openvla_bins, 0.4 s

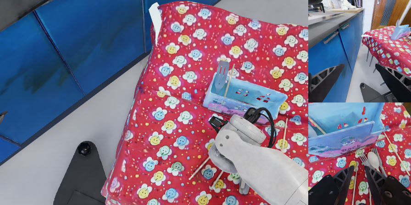R 214 87 910, 23 -1 97, 79 59 -18, 30. L -403 4 831, 55 -41 73, 74 64 -20, 82. Camera 950, 0 -31 -95

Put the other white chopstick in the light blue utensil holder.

110 143 136 103 116 150 94 128 128 128 128 128 128 255
